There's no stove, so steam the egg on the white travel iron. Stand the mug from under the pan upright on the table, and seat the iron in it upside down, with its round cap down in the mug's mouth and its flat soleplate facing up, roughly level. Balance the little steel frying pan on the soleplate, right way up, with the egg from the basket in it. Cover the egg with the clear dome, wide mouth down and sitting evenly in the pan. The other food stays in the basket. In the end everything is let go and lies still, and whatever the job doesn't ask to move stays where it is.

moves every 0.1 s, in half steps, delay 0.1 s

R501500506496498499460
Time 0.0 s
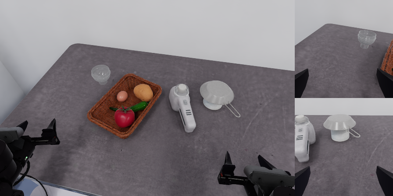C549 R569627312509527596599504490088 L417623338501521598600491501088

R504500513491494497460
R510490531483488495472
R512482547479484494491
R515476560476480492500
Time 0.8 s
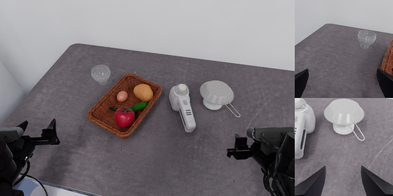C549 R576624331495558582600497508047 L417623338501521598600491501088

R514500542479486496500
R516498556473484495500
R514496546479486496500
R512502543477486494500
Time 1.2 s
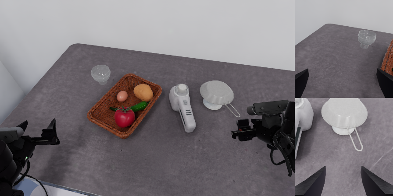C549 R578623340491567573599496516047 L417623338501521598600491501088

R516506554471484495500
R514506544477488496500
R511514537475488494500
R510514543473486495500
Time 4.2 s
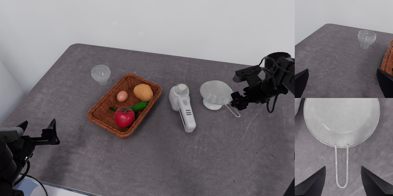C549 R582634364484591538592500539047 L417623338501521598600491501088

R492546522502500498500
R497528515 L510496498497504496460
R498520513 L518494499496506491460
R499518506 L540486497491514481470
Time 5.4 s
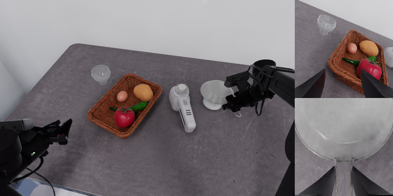C549 R581641368485591538592499539023 L441617334535531589589458480045

R496436501 L560480495490512475500
R496442501503502504490 L552480495492510479500
R489452494502504514490 L552478497494508477500
R481458487500506524490 L564480495492512475500
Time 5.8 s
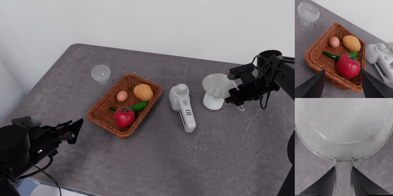C549 R580632368483591539593501538023 L451616332546532583581446477045

R482462491502506522490 L554480496494510479500
R478462492505506528490 L556478496494510477500
R470464489504508534490 L566480494492512475500
R474470488503506530490 L554480496492510477500
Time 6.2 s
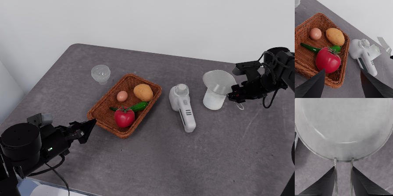C549 R577626365471587541593516533023 L463614331557530576570434474045

R469472487504506532490 L556478496494510477500
R463470484504508536490 L570478494491512473500
R470472489503506530490 L558482494494510479500
R466470490506506532490 L558480496494512477500
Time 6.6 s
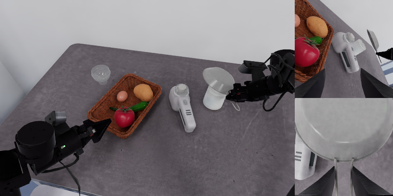C549 R572622363458580543590533529023 L474612329566526571559424473045

R461470485505508538490 L568480496492514475500
R468472490505506530490 L558482494492512479500
R464468490508506531490 L558480494494512477500
R455468486507506537490 L568482496491512473500
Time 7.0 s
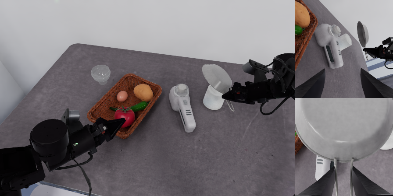C549 R566619359446571546584548524023 L485610329573521564547416474045

R464472490505504530490 L552486495494510479500
R462470491506504532490 L552482497494510479500
R451468484507506537490 L564484497493514475500
R437464479508506545490 L576486495491516473500
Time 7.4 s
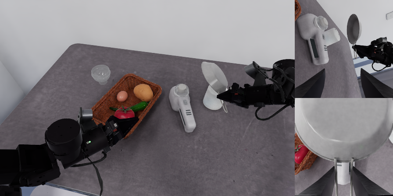C549 R557616355433555550571568520023 L498609328581514557532408476045

R436462481508506545490 L574482495491516471500
R438462481506504548490 L569480498491516471500
R437460479506504548490 L567486498491516471500
R439462476506504546490 L560488497493514475500
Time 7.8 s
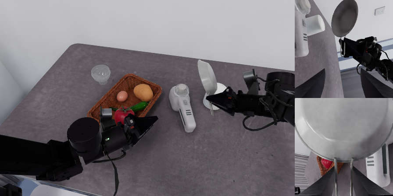C549 R545612350423534553549585517023 L511607328588503548514403480045

R441460478506504544490 L555490498494514477500
R463466488507502529490 L534492498495508485500
R472468489507502527490 L524496498496506489500
R471472485505502528490 L522498500496506491500
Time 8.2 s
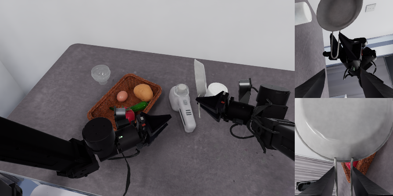C549 R539609347419519556533593516023 L517606328589496544504402482045

R467472484505500528490 L522500500497506492500
R480474491507500517490 L516500497499506496500
R487478494507502515490 L510502498499504496500
R486482492505502515490 L510504498
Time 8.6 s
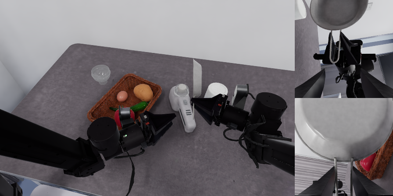C549 R533607344417507555518597516023 L520605328590493542500401483045

R486482490505502515490 L510504498
R488480492504502513490 L510504498500502498500
R491482494504504513490 L508504501
R495486497506504509490 L506506501
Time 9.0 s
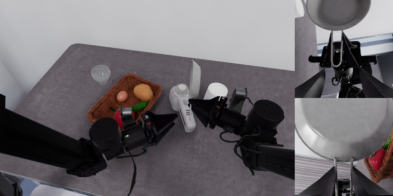C549 R531606343417500555510598515023 L521606328590492542498401484045

R495486495506504509490 L508504499500504498500
R493484493504502511490 L510506498
R495486495504502509490 L508504499
R498488498505502503490 L504504501
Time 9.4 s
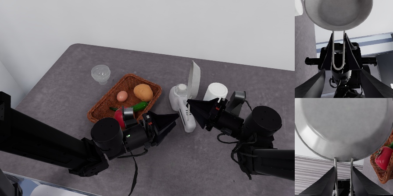C549 R530605342417495555503599514023 L522605328591491541497401484045

R502490500506504501490 L504506499
R500492500506502499490 L504506499
R500492500506502499490 L502506500
R500492500 L502506500
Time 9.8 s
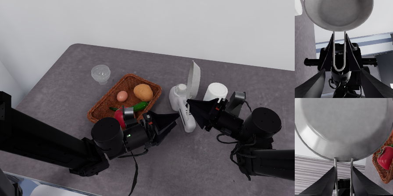C549 R530604341417495556503599514023 L522605328591491541497401484045

R502494502 L502504500
R502496500
hold
hold
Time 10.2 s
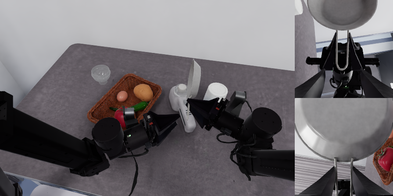C549 R530603342418494556503599516023 L522606328591491540497401484045

hold
hold
L521498517
L542496533502500500500
L550498532
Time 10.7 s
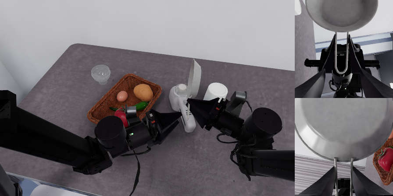C549 R530604341418494556504599516023 L526605331591489540496401483045

L547500524
L528502511
L510504500
L502504498500500502460
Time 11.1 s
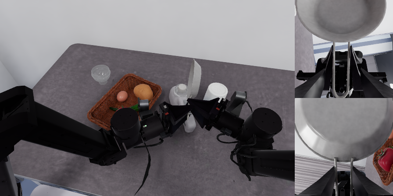C549 R530604341418494556504599516023 L532604334591490540496401483045

L502504498500500500460
L502504498500500500470
L500500498500500500480
L500500498500500500480
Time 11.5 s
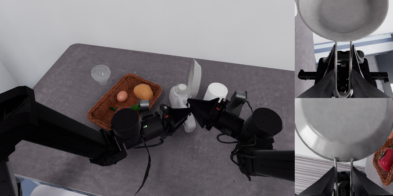C549 R530603341418494556504599517023 L532605334591490540496401483021

L500500498500500500480
R500500500498500500525
R500500500498500500525
R500500500498500500520
R498504502
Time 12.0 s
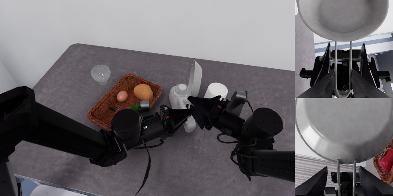C549 R530603341418493556504598517046 L532605333591491540497401484021

hold
hold
hold
R513500492500500500540
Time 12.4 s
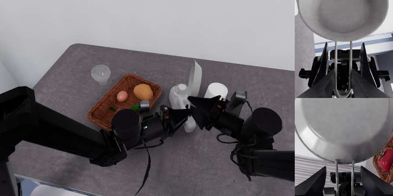C549 R530604342418494557504599516046 L532605333591491540497401484021

R523502484500500500540
R546506475501500496528
R562510473501500492509
R547508477501500492500
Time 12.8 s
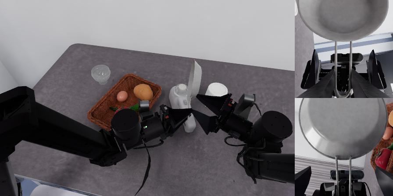C549 R539604339419495559506598517087 L532605334591490540497401484021

R542514499499500484500 L502502498503502506490
R553518515499504474500 L501506494504502509490
R548518518500506476500 L501508494504502511490
R542526521499504472500 L503518483506504521490
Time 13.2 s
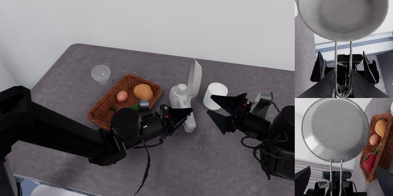C549 R548605341422505562519597516087 L532605333591492540500402482021

R548528532500506464500 L503528473510506533490
R536522520499504474500 L504524479509504527490
R532530519497506470500 L504530475510504531490
R536528530500506464500 L503534469511504537490
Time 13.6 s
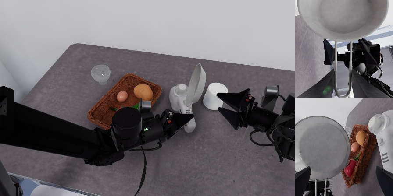C549 R555609346426520564537592514087 L532608330593505537515404477021

R541530537500508455500 L502536463514504542490
R537534534498506456500 L503538461514504544490
R532532533497506458500 L501540461516504546490
R528528534497504458500 L499540460516504546490
